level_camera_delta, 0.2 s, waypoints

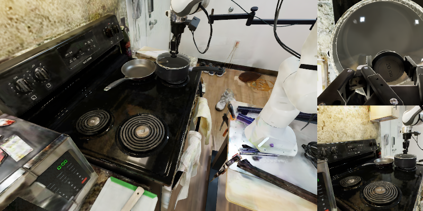R 93 399 835, -2 100 1, -32 0 -95, 52. Camera 608, 0 70 71, 100 0 0

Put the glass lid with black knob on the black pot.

R500500500500500500468
